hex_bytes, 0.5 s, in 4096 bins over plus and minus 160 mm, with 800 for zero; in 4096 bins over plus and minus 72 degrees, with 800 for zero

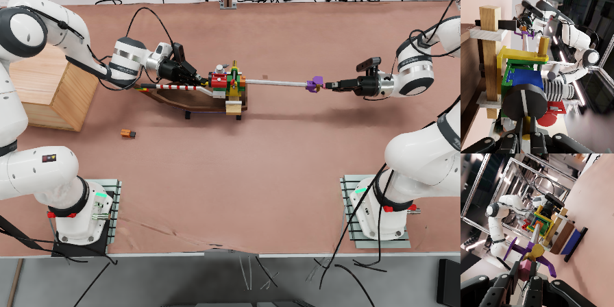R 364 872 622, -100 -4 -2, -4 91 41, 17. L -101 857 627, 89 -8 -44, -1 -99 16, 13. Camera 1027, 0 93 37, 100 0 0

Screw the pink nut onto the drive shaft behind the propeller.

8078017F57FD7F47FDFF0800800800800800800FFF
